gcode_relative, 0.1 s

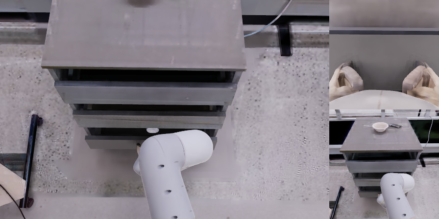R 646 -16 168, 61 -1 -79, 1 100 0, 111. Camera 158 -73 1693, 40 0 -92, 0 -100 0

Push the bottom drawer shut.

G91 G1 X2.0 Y-0.2 Z-0.1 A-0.1 B0.0 C0.1 S111.3
